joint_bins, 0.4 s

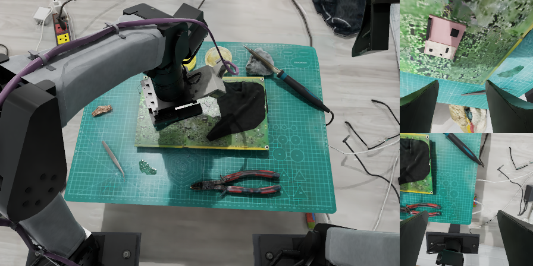R joints -11 86 108 -84 -7 -12, 285 -269 306, 49 3 -87, 5 -100 -1, 87. L joints -30 108 80 -63 0 42, 286 90 68, -1 0 -100, -95 -31 1, 58. Camera 23 -8 631, 36 1 -93, 1 -100 -1

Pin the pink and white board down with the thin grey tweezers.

104 126 31 222 44 53 200 158 106 99 130 129 31 163
